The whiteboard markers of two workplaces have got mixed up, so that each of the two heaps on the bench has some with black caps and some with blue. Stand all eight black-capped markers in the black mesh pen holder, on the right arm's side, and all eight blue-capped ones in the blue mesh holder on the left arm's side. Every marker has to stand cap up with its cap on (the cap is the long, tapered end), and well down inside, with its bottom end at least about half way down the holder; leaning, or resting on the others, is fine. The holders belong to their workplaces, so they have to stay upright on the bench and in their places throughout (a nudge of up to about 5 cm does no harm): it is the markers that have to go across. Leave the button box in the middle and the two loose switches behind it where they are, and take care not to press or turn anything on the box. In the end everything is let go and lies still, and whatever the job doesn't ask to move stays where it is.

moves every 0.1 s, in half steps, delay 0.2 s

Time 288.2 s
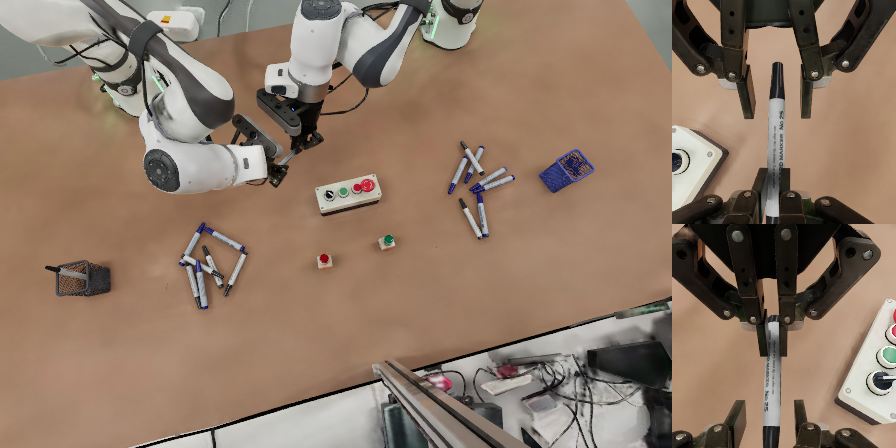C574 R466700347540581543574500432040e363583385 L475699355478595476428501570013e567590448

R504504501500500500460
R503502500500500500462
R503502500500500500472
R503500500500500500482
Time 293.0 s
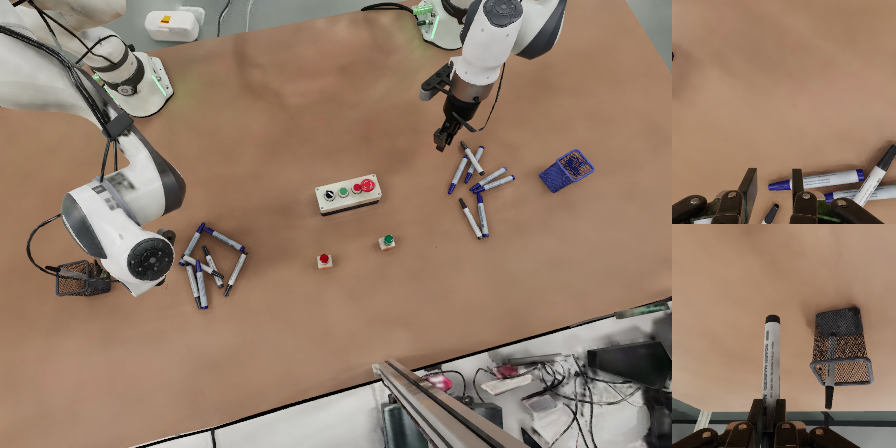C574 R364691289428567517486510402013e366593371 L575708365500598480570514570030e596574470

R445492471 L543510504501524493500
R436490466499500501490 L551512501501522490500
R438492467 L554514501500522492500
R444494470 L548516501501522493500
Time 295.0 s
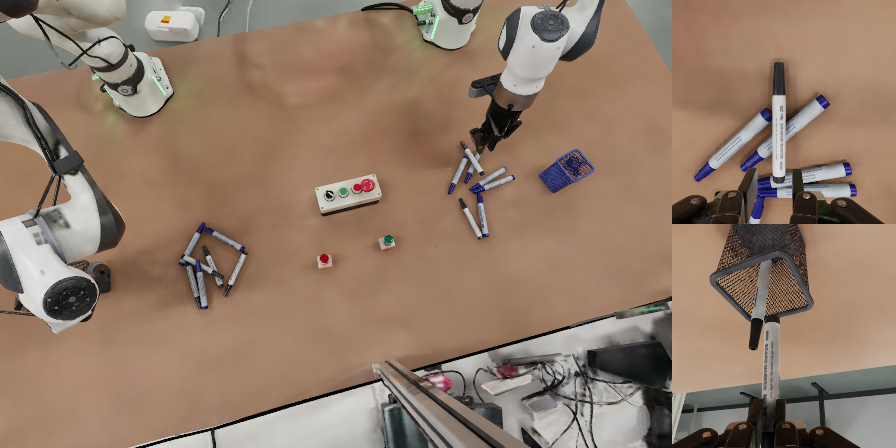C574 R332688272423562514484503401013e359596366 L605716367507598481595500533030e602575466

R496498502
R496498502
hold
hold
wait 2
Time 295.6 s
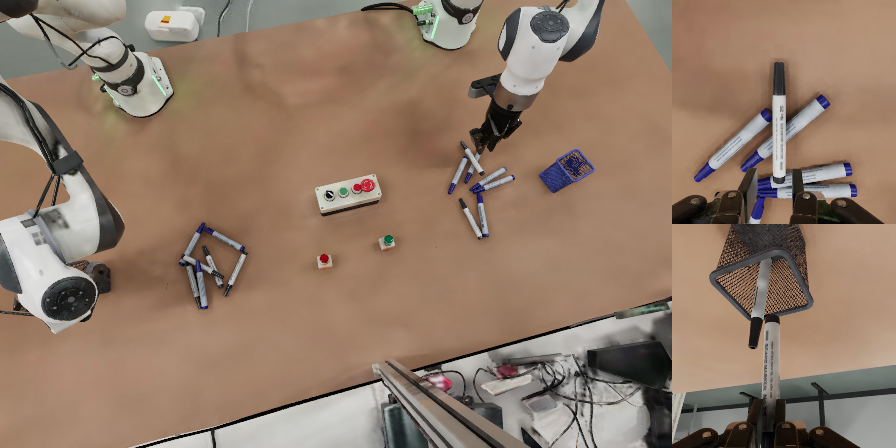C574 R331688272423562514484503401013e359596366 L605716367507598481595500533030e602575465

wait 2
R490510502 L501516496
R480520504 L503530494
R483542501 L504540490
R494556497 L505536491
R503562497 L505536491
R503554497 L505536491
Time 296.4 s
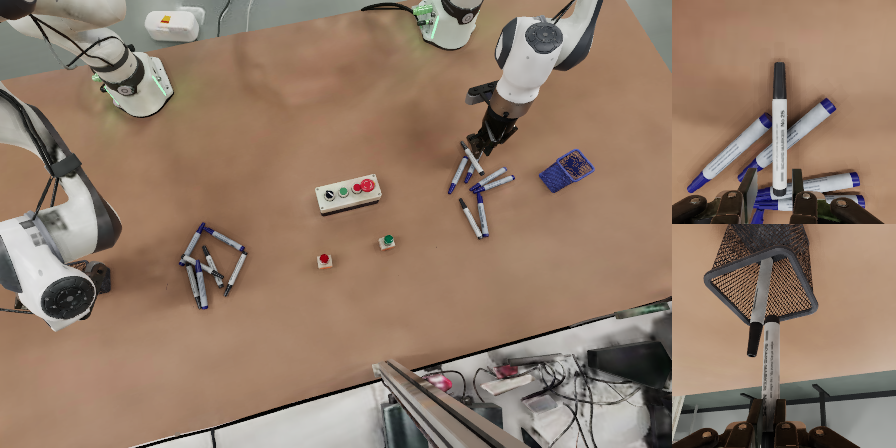C574 R328694273423562515484504401013e358597365 L605722366506598482595500532030e602577460

R500540497 L505534491
R500532497 L504524493
R498518496 L501510496
R498516496 L500508497
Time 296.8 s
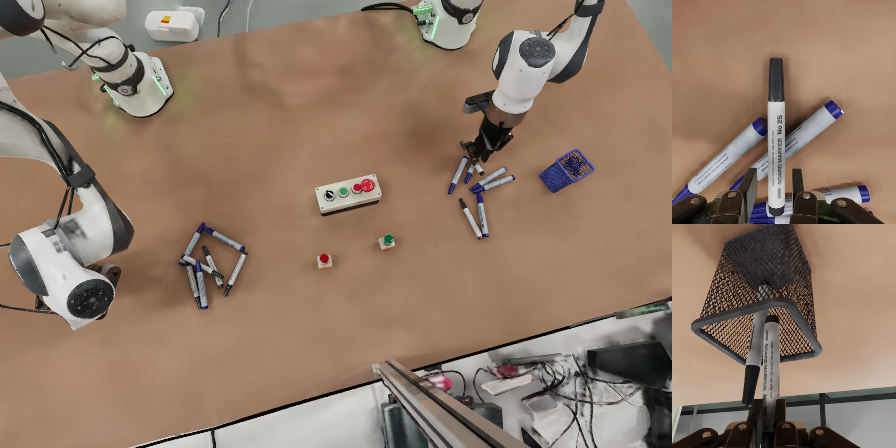C574 R329704273423562515484504401013e359600362 L606729364506598482595500532030e603580453

R500516497 L501510499
R500520497 L503512497
R500518497 L503510497
R500514494 L503508497e512504492
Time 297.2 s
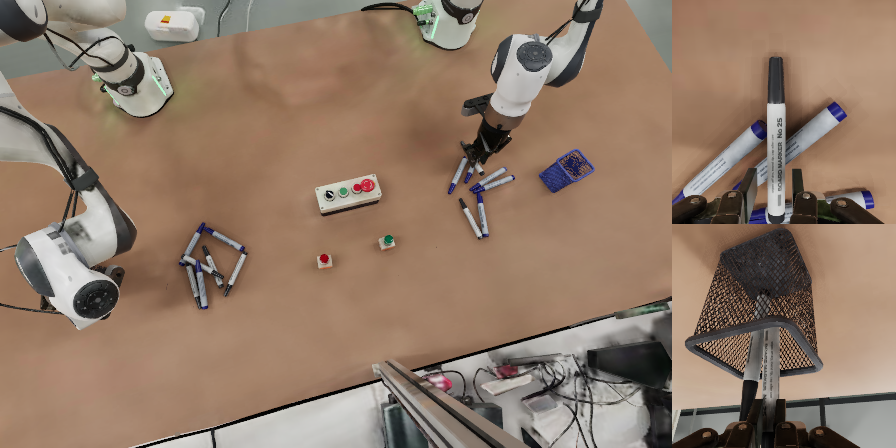C574 R329707273423562515484504401013e359602361 L606732364506598482595500532030e603581451

R501514496 L501508499e512504492
R500514497499500501514 L503506497500500500470
R498510496499500501512 L500504497500500500470
R500506497500500500512 L499502499499500501473
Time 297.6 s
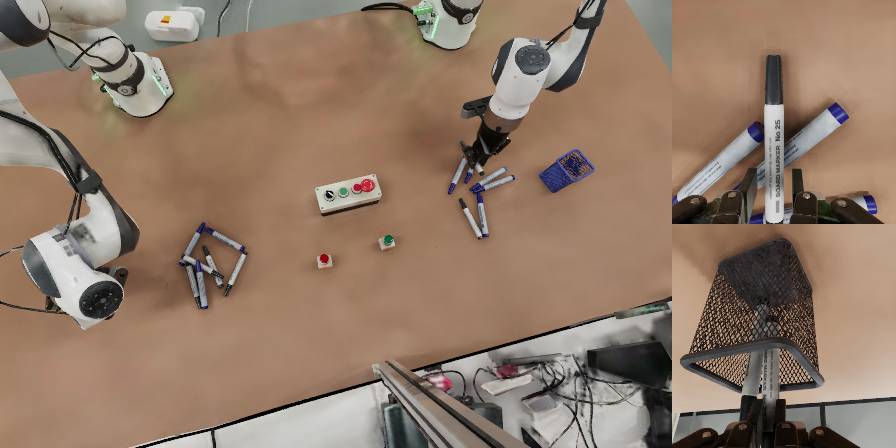C574 R329710273423562515484504401013e359603360 L606733364507598482595500533028e604582449

R501504496500500500505 L500502500500500500482
R500502497 L501500501500500500486
L500502503500500500486
L501502501500500500486
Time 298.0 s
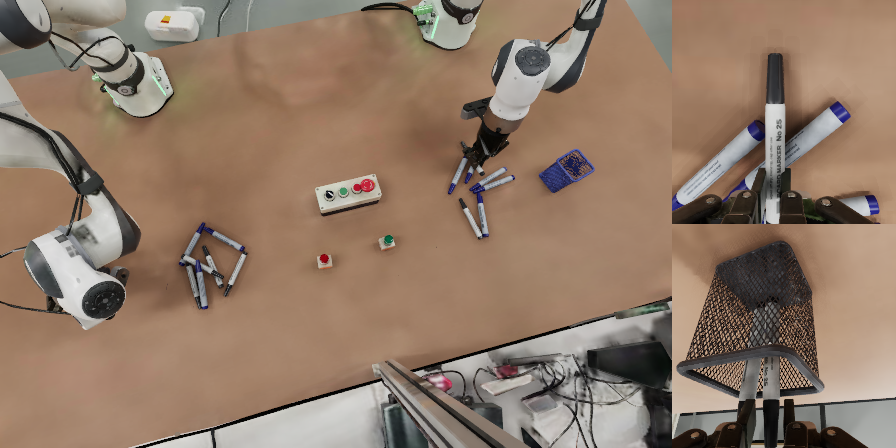C574 R329711273423562515484503401025e360603359 L606734363506598482595500532013e605582449

hold
R528470496 L500468500
R555438494 L500436500500498500490
R573434510500502500515 L482434502500490503490
R563458526500502500515 L461460504502484504490
R546484529500500500512 L450490500500484506490
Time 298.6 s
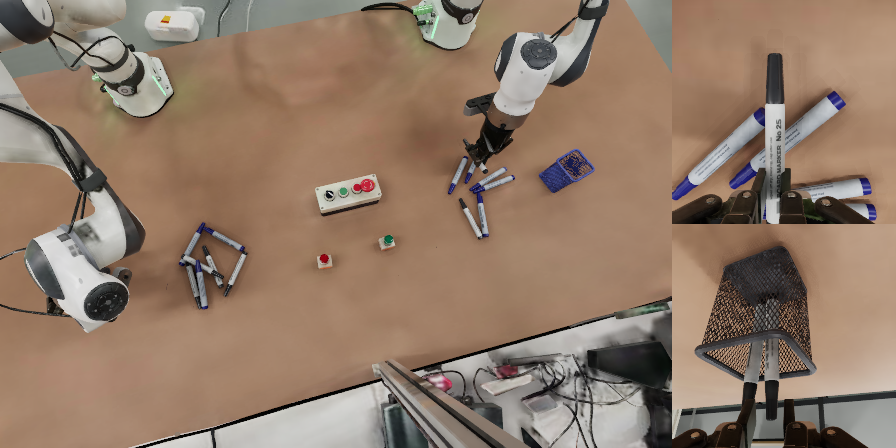C574 R336703272423562514484503401026e361602361 L606726363506598481594500534013e604580453

R549484529 L456488497499482504490
R559480533 L460482496499480504490
R558484535 L457484499499482504490
R556488533497506497500 L455486499500482506490
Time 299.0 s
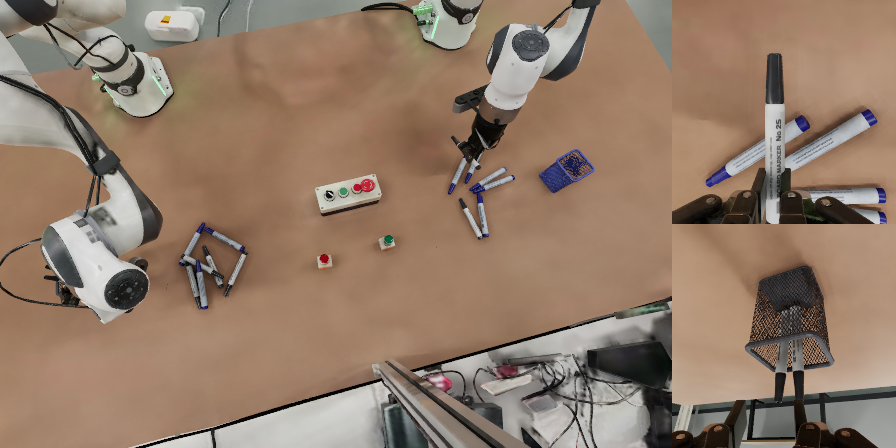C574 R348698277423562514484503401039e365599365 L596723363505598482589504546013e602578458

R556488533493512496500 L455486499500478506490
R549488529493510496500 L457486499502482504490
R551492531488516492500 L450484498500480506490
R554494533483526486500 L443484496499474507490
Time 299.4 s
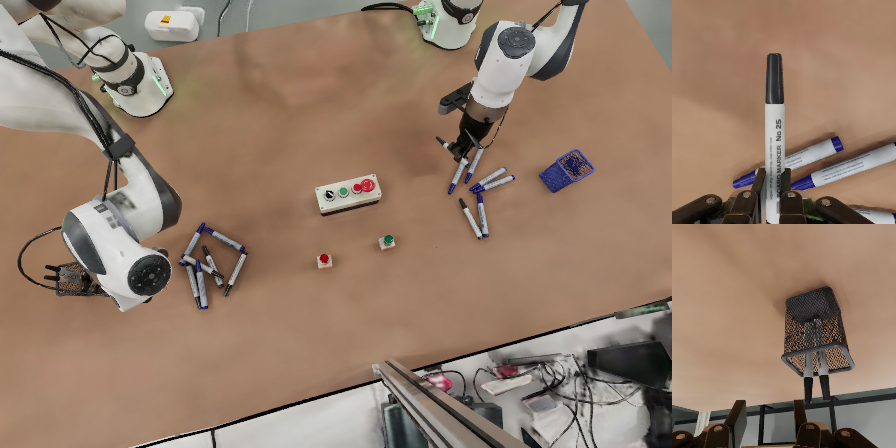C574 R360695284425564516480500402039e368597368 L587720362504598482581508558013e599577459

R556490533481530485500 L432484497499472507490
R559490533483530486500 L432484497502472507490
R559496536484530488500 L439484495502472507490
R558494535484532488500 L436486495502472507490
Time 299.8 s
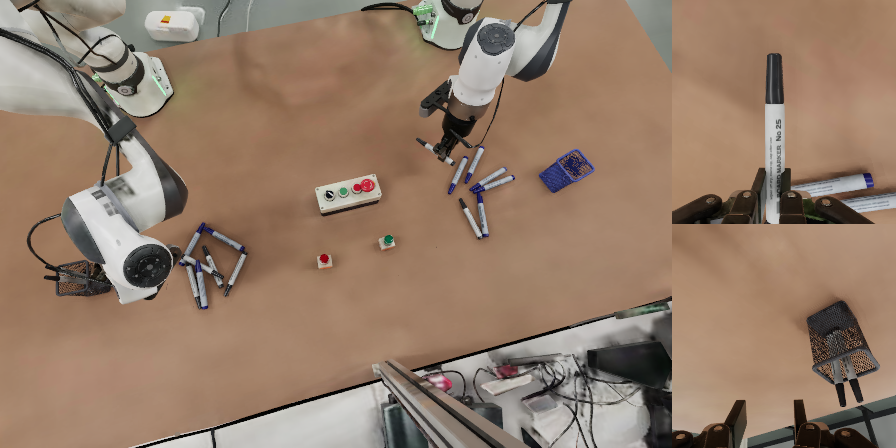C574 R372694290434572521462491408039e368594371 L574718361502598482568512573013e596577459

R558494535485532489500 L433488495500472506490
R558496535485532489500 L433488495500472506490
R559498536485532489500 L436486495502474507490
R559496536488534489500 L436488495502474507490
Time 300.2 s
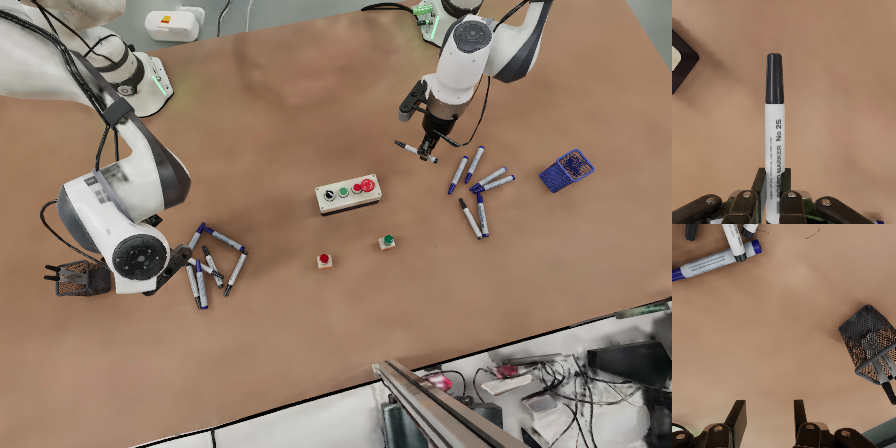C574 R384692297446580526440485421039e368592374 L561715361500599483550514585013e593578459

R558494538490534490500 L435488494502472507490
R559496533490534490500 L435488494502472507490
R559498536490534490500 L433488495502472507490
R559496536491534489500 L436488495503472506490
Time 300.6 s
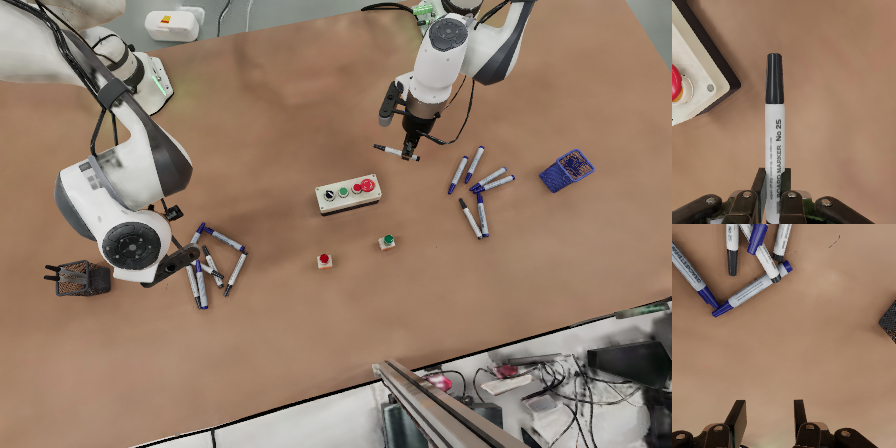C574 R397692304459586531421484440039e367589377 L547713360498599484531516594013e589578457

R558498535493536490500 L435488497503472506490
R558498535494536492500 L435486494502472507490
R558498538497536492500 L435488494502472507490
R559498536497536492500 L435490497503472506490
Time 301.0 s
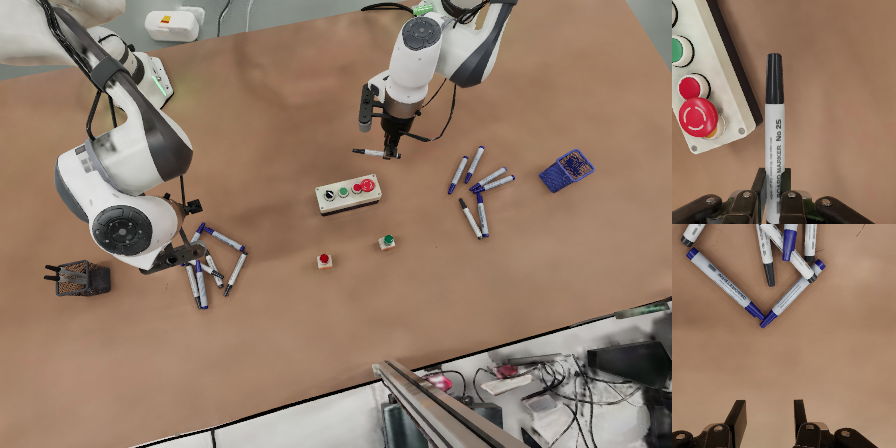C574 R410691311474590534408487464039e367587381 L533711359496599485510515598013e586580455

R558496535497536492500 L433488495503472506490
R558498535497536492500 L433486495503472506490
R558498538500536492500 L435488494503472506490
R558498538501536493500 L435490494503472506490
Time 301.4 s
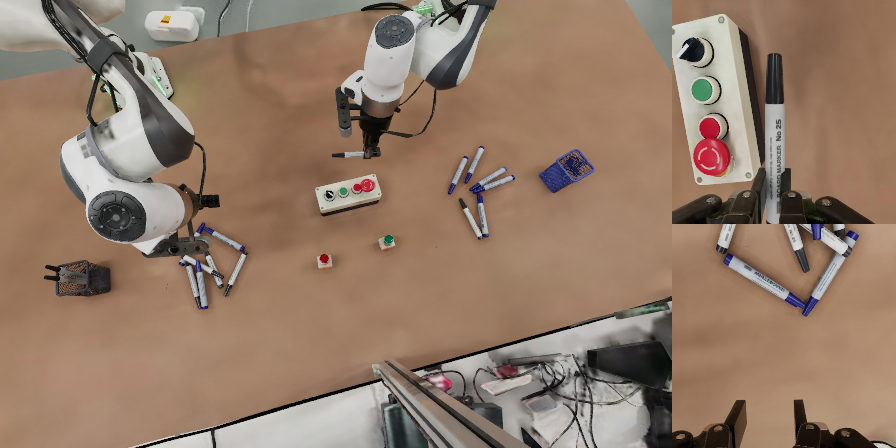C574 R422690318489592537401492490039e366584384 L519709358495599486488514598013e581582453

R559498536504536493500 L435490494503472506490
R561498535504536493500 L436488495503474506490
R558498535504538493500 L435486494503474506490
R557498536504536493500 L435488494503472506490e479520481
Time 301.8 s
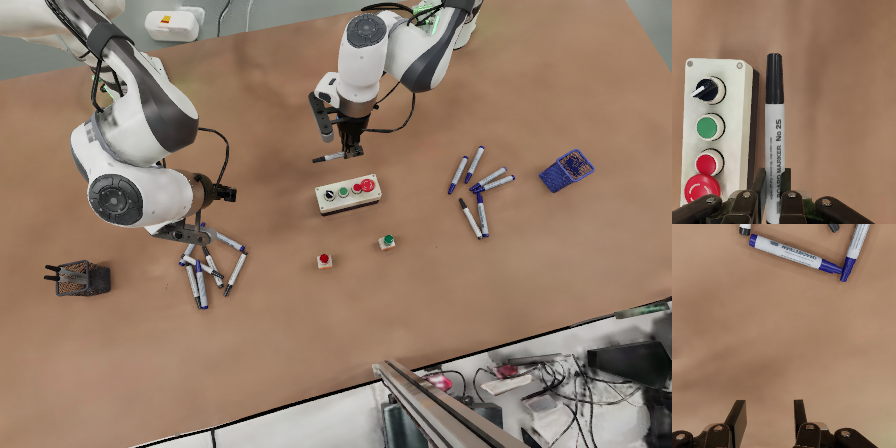C574 R435689325504592540401497517039e365582388 L506707357493599486467510594013e576585450

R558500538507536493500 L435490494503472506490e479522481
R558500535508536494500 L436488492503472506490
R533500520504520496500 L464492494502484504490
R529498519504516496500 L465492497501486501490
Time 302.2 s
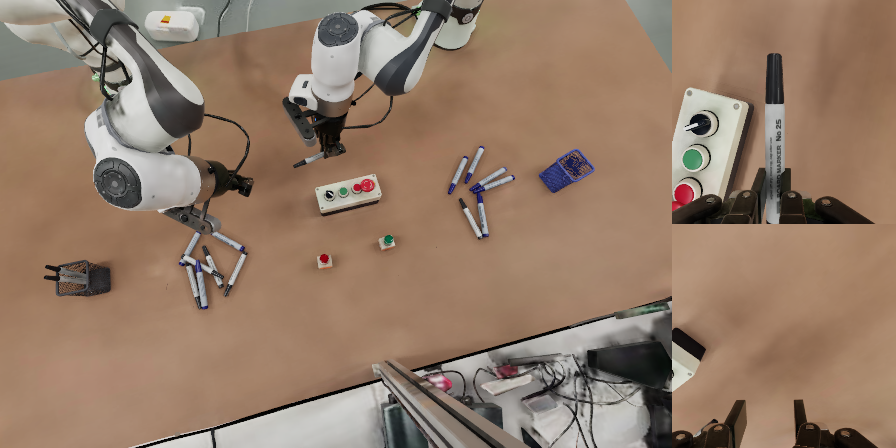C574 R448689332520589541410500543039e365581392 L492705356491599487448506585013e571589446

R530498520507522496500 L466492496503482503490
R536502523507522496500 L455490496503484503490
R519502515501512499500 L474494498501492501490
R516498512501510499500 L487496496501492501490
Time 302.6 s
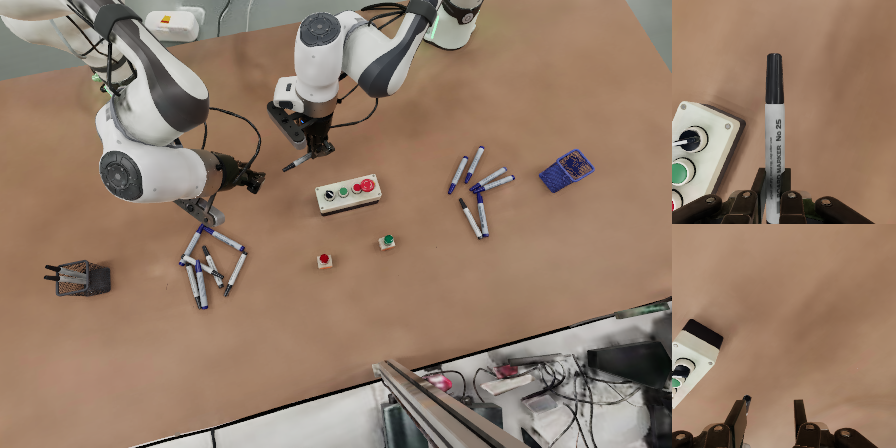C574 R455689336529586542417501556039e365580393 L484704355490599488438503578013e568592445

R515498511504512498500 L483494498500490503490
R519502512506512497500 L474494498500492503490
R516502509504510498500 L480494498500494500490
R513502509501508499500 L487496496500494500490
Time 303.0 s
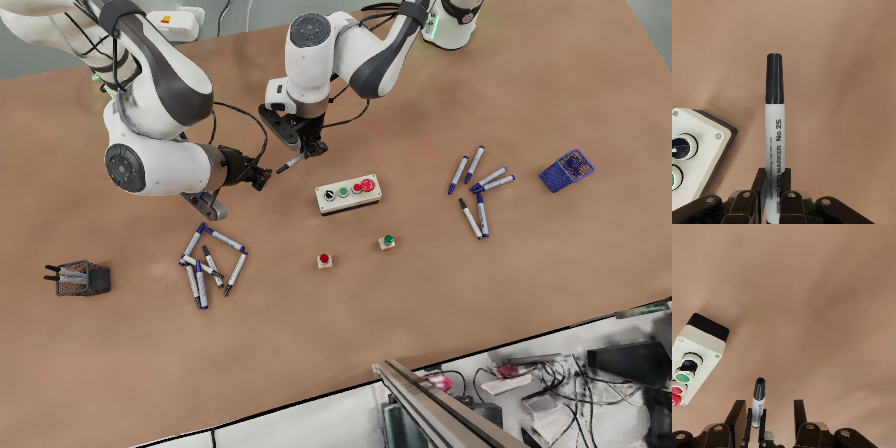C574 R459688338533585541422500562039e365579395 L479704355489599488433502574013e565594444

R513502509501508499500 L487494496501492501490
R513500509501508499500 L484496499501492501490
R512500508503506500500 L486496498
R506500505 L490496499
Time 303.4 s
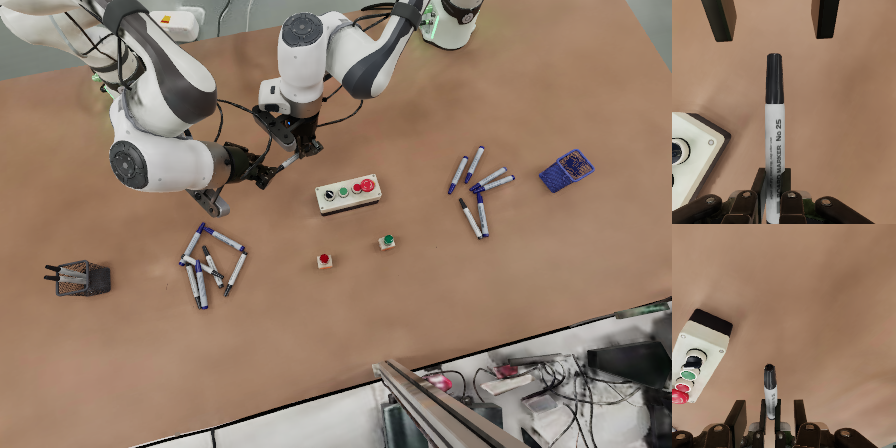C574 R462689340536584541426500567039e365579395 L476704355489599488429501571013e564596443

R503500503 L499494499
L501494499
L500494500
L499496501
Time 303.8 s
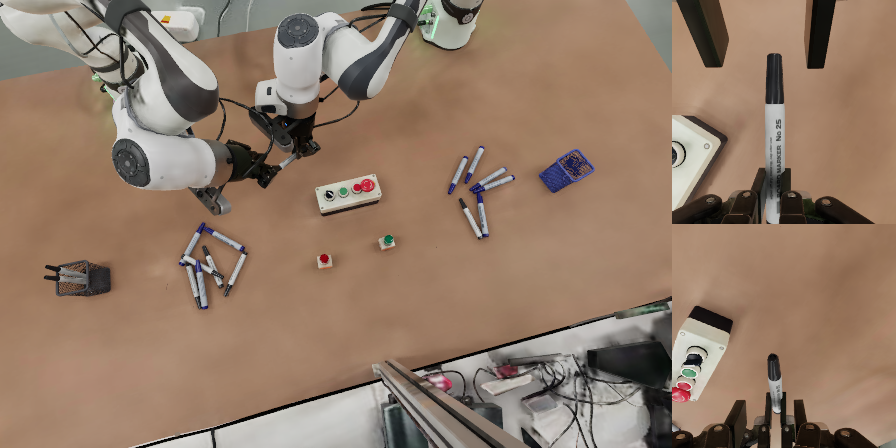C574 R463689341537583541427499568039e365579396 L475704354489599488428500570014e563597443

L500496500
L501496501
hold
hold
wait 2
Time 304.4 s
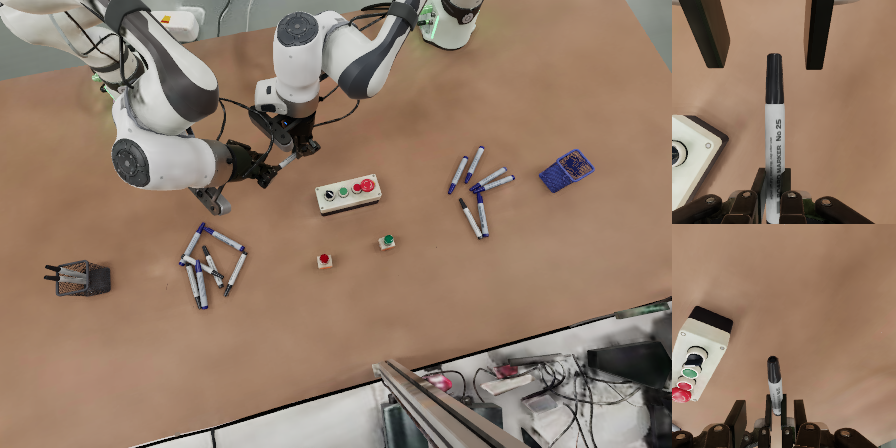C574 R463688341537583541427499568039e366579395 L475703354489599488428500570014e563596443

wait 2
R507518510
R515536519499502501500
R513530515
R512522511
R509516508
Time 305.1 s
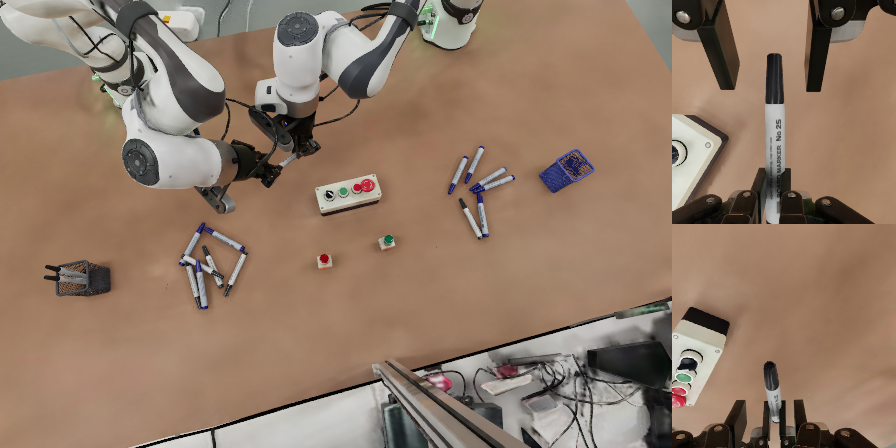C574 R464693343537584540427499569039e367580395 L475703354489599488428500570014e563596443

R510526512
R512524511
R509512505
R504508504
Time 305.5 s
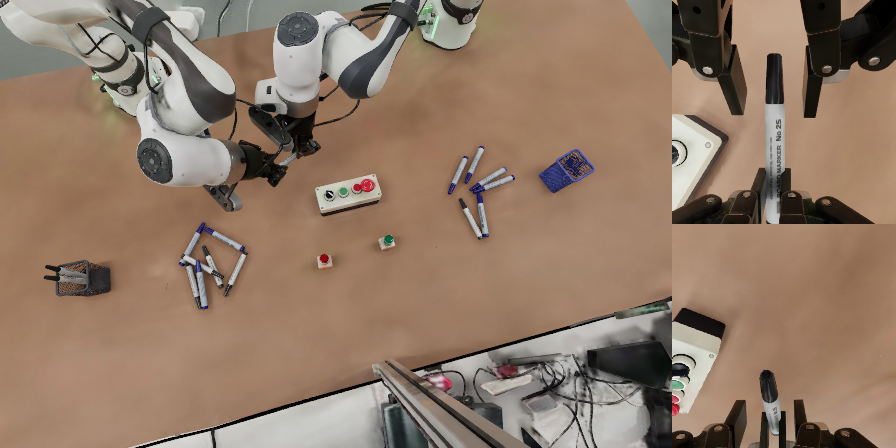C574 R466698345537584540428499569039e368581394 L475703354489599488428500570014e563596443

R506512505
R507514507
R507514507
R504508504
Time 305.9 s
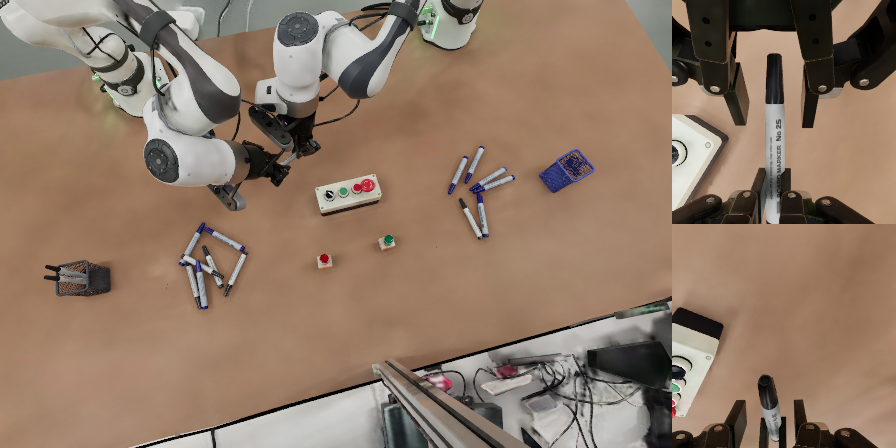C574 R468700346537584540428499569039e369581393 L475703354489599488428500570014e563596443

R501504501499500499460
R501502501499498499460
R500502503500498500463
R501500501500500500473
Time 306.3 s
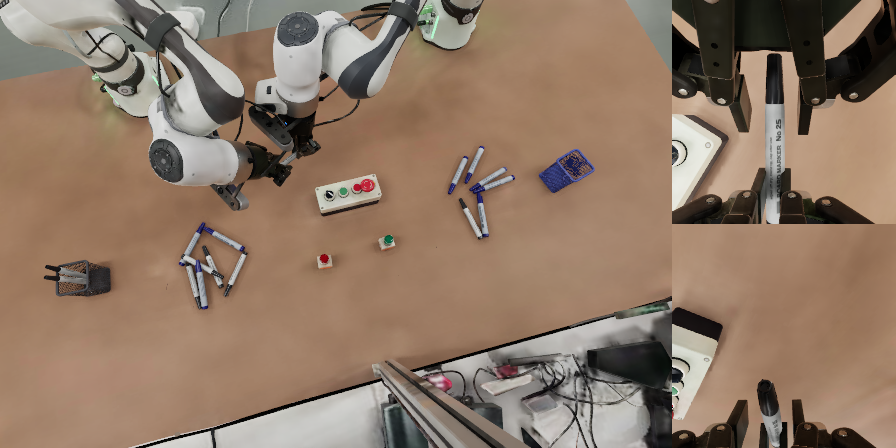C574 R468702347537584540428499569032e370582393 L475703354489599488428500570014e563596443

R500500500500500500483
R500500500500500500486
R500500500500500500486
R500500500500500500486 L501500499500498500516
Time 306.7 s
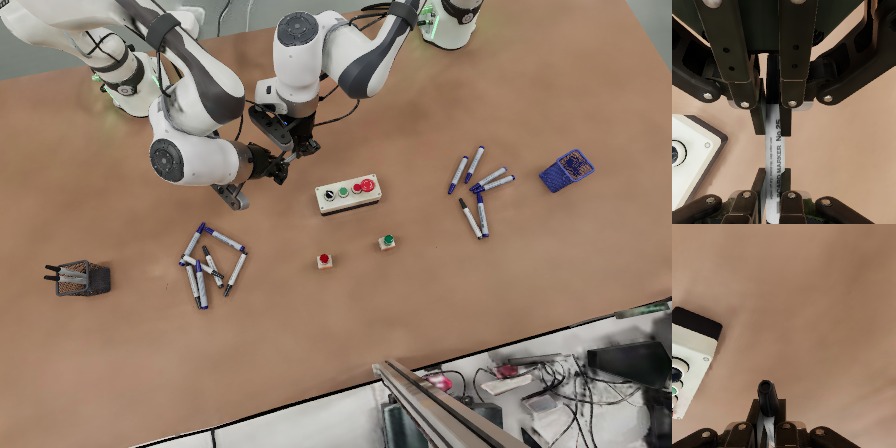C574 R469702347537584540427500569013e370582393 L475703355489599488428500570013e563596443

L501498499500498500516
R477500481502502504490 L504476501500500500516
R453500462502504507490 L509456505500500500509
R440498453502502510490 L513446509
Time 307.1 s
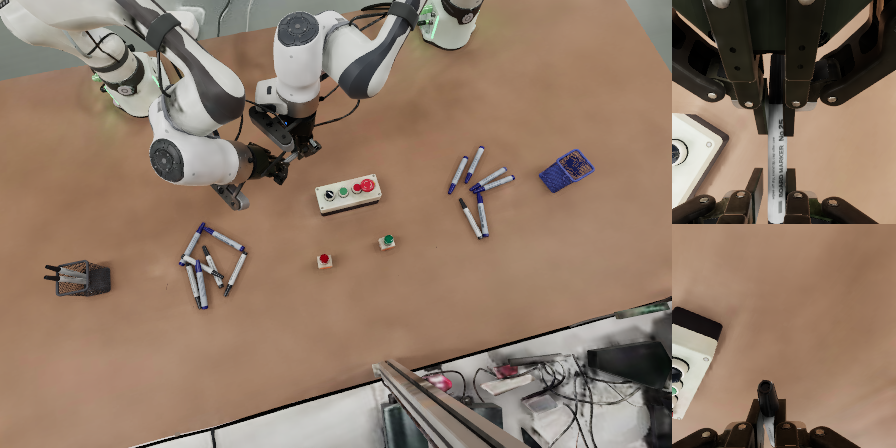C574 R468702347537584540428499569013e370582392 L475702354489599488428501569025e563596444

R442492460501504514490 L533472506506498497500
R445492465502508518490 L550500500510498495500
R445492465501508520490 L555510494511498497500
R441492461502506518490 L552506494508496497500
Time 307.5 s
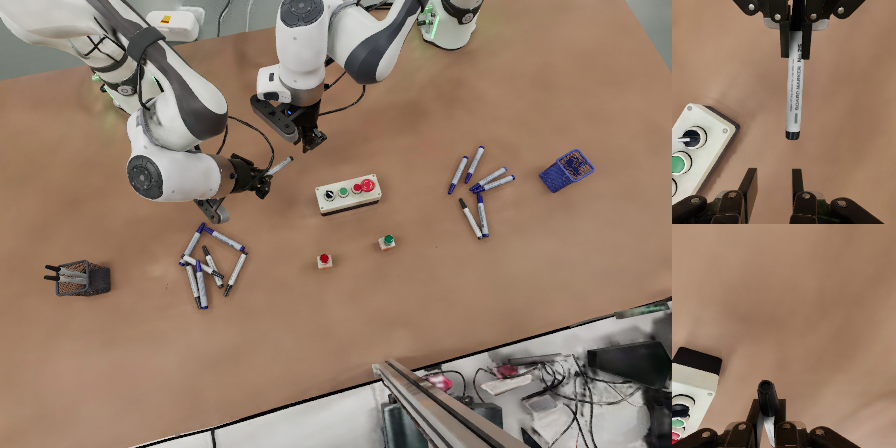C574 R457702338532586539431493572013e368582391 L480695355491599489427500568029e566592446

R439492460499508518490 L551506501510496495500
R442492462501508517490 L551508501510498495500
R442492462499508518490 L554510495508498497500
R442490462501508520490 L554510495508496497500
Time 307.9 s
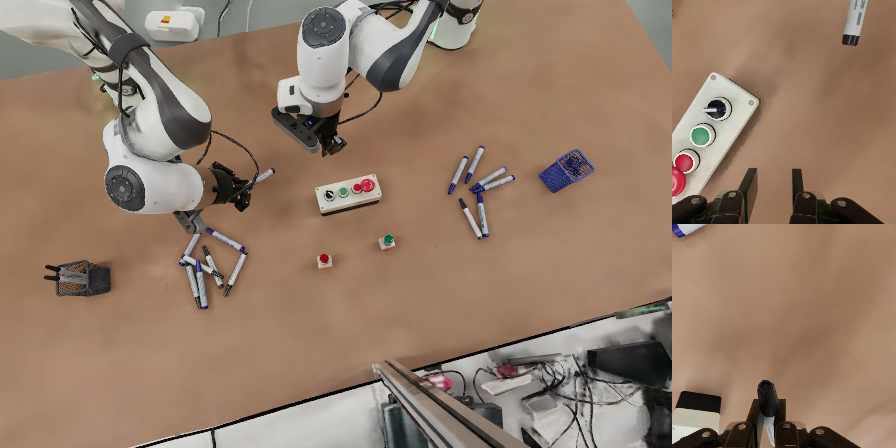C574 R444701330523590538437484576013e366581390 L492697354494600496425498566029e570591445

R442492462499508518490 L551510498510496495500
R442494462499508518490 L549510497510496495500
R441494461499508518490 L551510495508496494500
R442492462499508518490 L549512494508498494500
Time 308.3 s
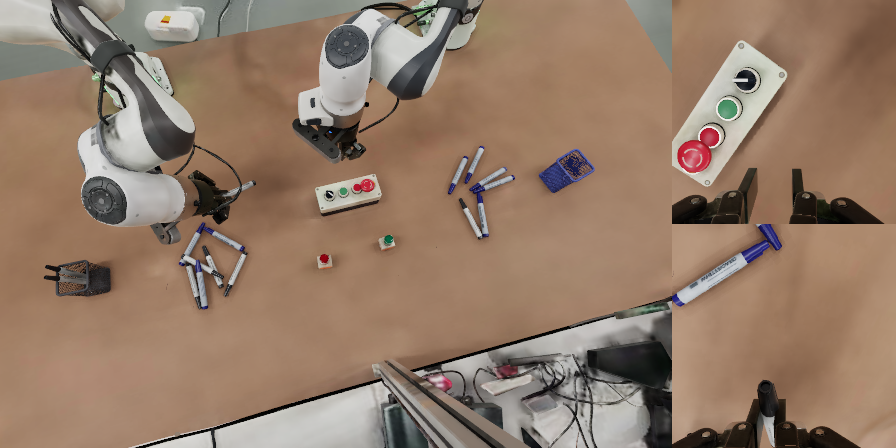C574 R432699322514592537445476580013e365582389 L503699353497600502423496564029e573590444

R441492461498508517490 L551512495510498495500
R441494461496508519490 L551512492510496495500
R442492462498508517490 L551512492508496497500
R443492461498510517490 L549514494507496496500
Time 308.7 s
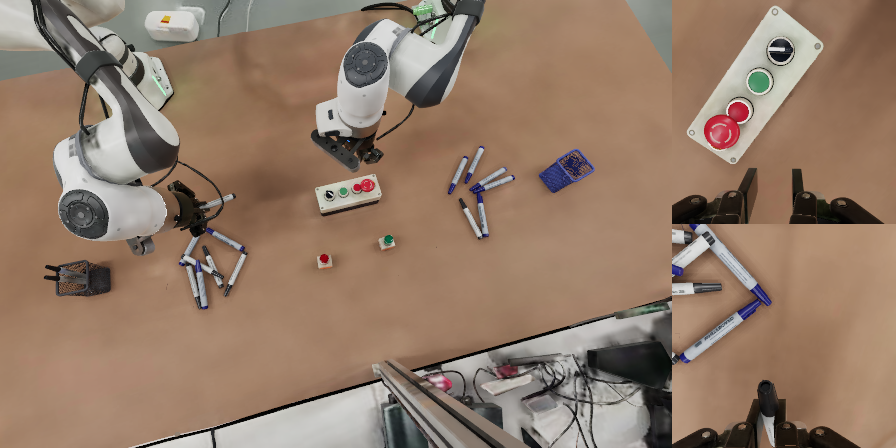C574 R420698314504594535454471584013e364582387 L515701352501600508421496562029e575591443

R439492460496510519490 L551514495508496494500
R442492462496508519490 L549514494508498494500
R443492464496508519490 L549514491508498494500
R441492461496510519490 L551514492508496494500
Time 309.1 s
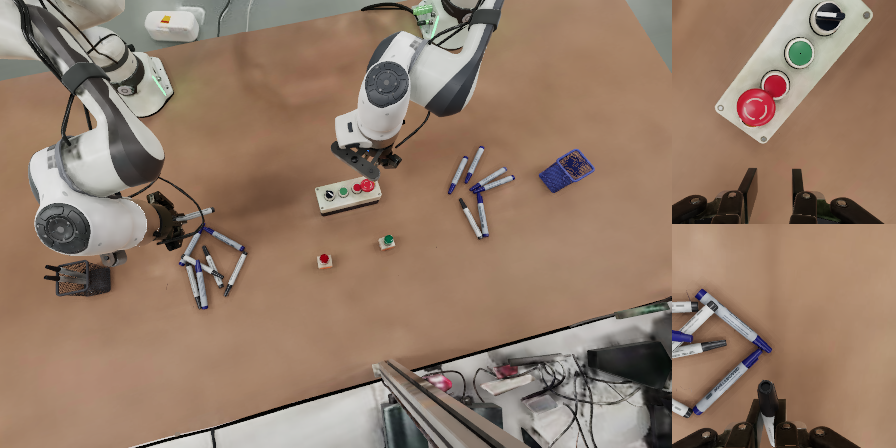C574 R408696306495594533464468588013e363583385 L526704351504599513419495559029e577591441

R441492461495508517490 L551514492508496494500
R441492461495508517490 L552512491508498494500
R441492461495510517490 L552514491508498494500
R442492462495510517490 L551514492508498494500
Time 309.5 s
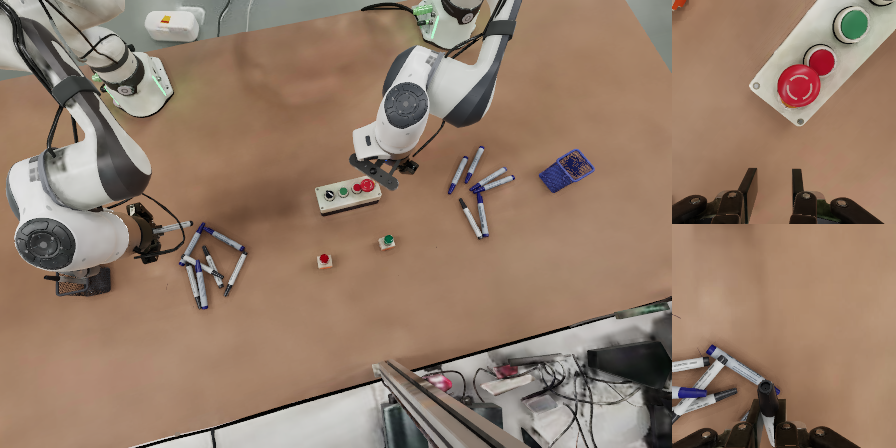C574 R395695298486594530474467591013e363585382 L537707349507598519418495556029e579593438

R441492461495508517490 L551514492508496494500
R441492461495508517490 L551514492510496493500
R442492462494508516490 L549514491508498494500
R441492461492510517490 L552516491508498494500
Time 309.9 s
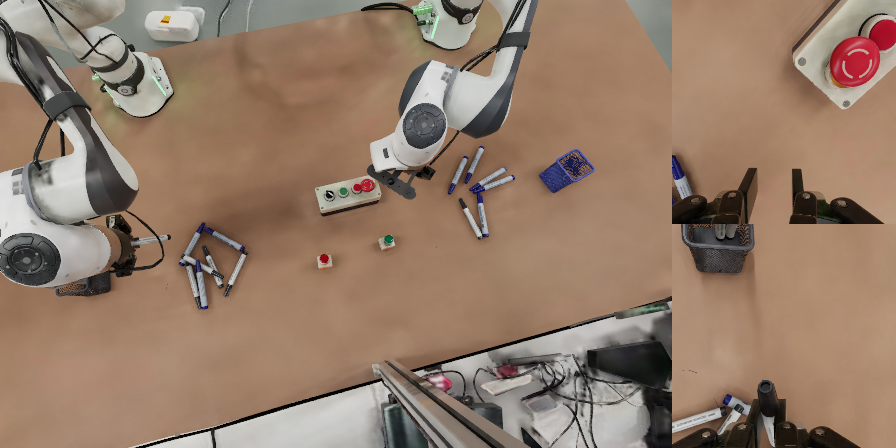C574 R383693291476593528485468594013e363586380 L548710348511596525416495554029e580595435

R439492463492510517490 L553514492508496494500
R442492462494508516490 L551512492508496494500
R441492461494508516490 L549514491507498493500
R441490461492508517490 L551516492508498491500
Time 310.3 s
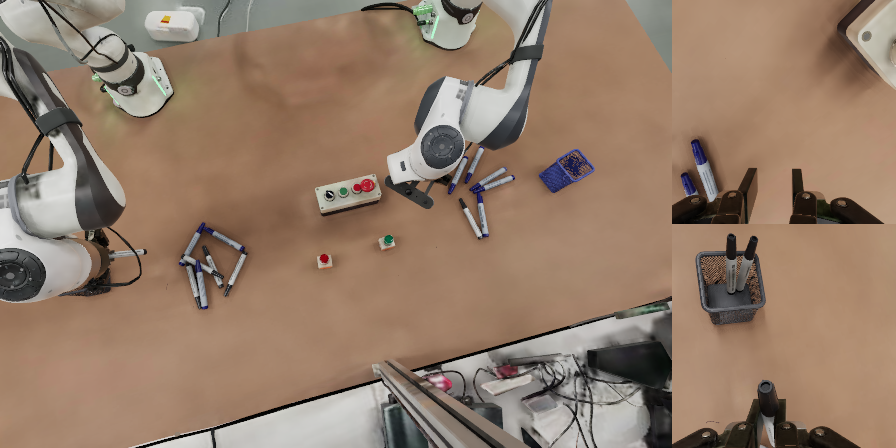C574 R371692283468591525495472596013e363588377 L560713347514594531414496551029e582598431

R442492462492508517490 L551516492508498494500
R441492464491508516490 L552516491508498494500
R439492463491508516490 L553514492507496493500
R443492464491508513490 L545514493507498493500
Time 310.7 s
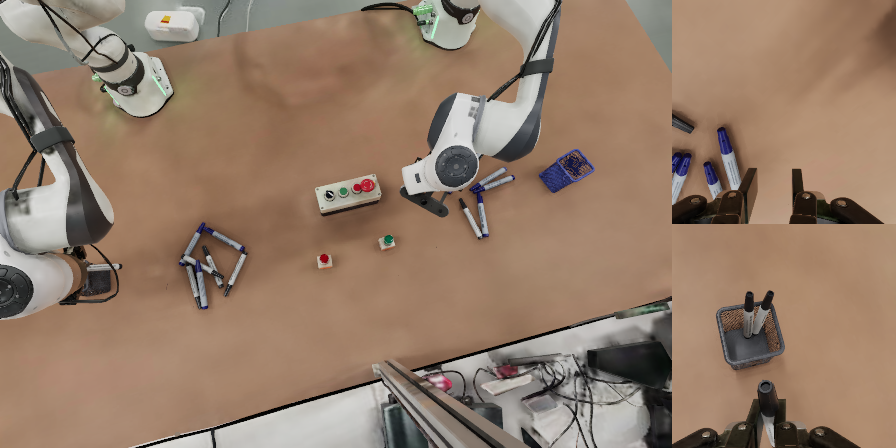C574 R358691275459588522504478597013e363591373 L570716346518591537413497549029e583602428

R465496476495504509490 L525510493506498497500
R474498481495504509490 L521508495506498497500
R474496484495504509490 L523508496
R470498483496502507490 L525510496503500497500
